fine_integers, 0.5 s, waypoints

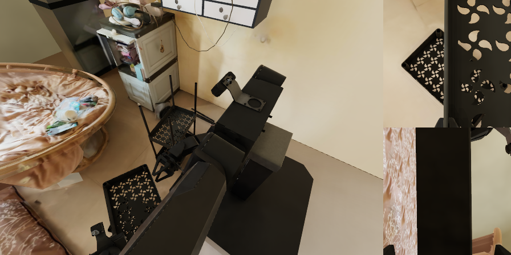R 221 259 431, 5 100 0, 1 0 100, 66. L 193 500 437, 57 -29 -76, -46 -89 -1, 3. Camera -51 397 1097, 35 -52 -78, -83 -56 0
22138,25870,43066,734,21985,22023,6649,19287,50018,43727,27286,-6728,10005,282

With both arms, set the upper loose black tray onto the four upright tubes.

22504,28423,43013,597,22069,21914,5630,19289,50017,43724,27286,-6727,10005,0
